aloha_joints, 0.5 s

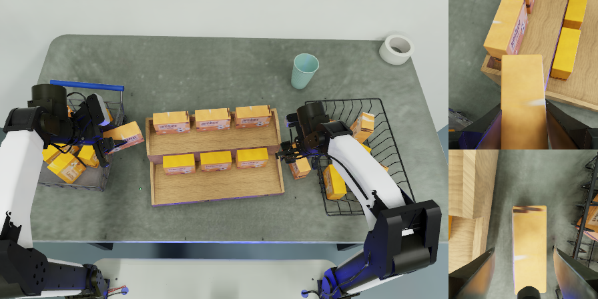R joints 13 95 70 -47 4 -2, 362 -237 91, 28 -1 -96, 24 -97 8, 51. L joints 6 87 79 -61 34 68, 347 242 201, 34 -52 -79, -91 -41 -12, 33. Camera -10 1 883, 43 -2 -90, 0 -100 3
[0.097, 1.512, 1.383, -1.061, 0.587, 1.192, 0.38, 0.225, 1.658, 1.224, -0.818, 0.068, -0.043, 0.58]

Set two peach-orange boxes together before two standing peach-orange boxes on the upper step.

[0.097, 1.512, 1.383, -1.061, 0.587, 1.192, 0.22, 0.225, 1.662, 1.227, -0.816, 0.084, -0.036, 0.59]
